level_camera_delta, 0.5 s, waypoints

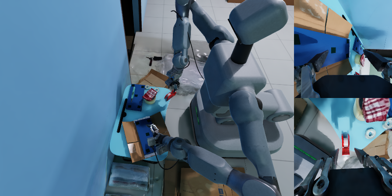R 195 989 733, -6 100 -5, -65 0 76, 53. L 4 984 384, -55 62 55, -20 -74 64, 101. Camera 1082, 0 83 55, 100 0 0

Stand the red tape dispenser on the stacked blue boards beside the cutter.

R501563500500501499497 L500500500500500500501
